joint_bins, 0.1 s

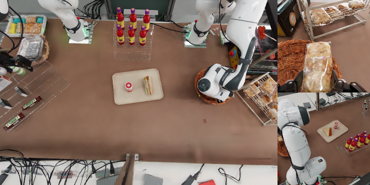R joints 0 26 -8 -114 50 114 -138, 556 90 113, -11 69 -72, 99 15 -1, 60. Camera 878 -488 1042, -32 0 -95, -4 100 1

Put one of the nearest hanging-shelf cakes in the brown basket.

126 127 127 122 132 132 125 61
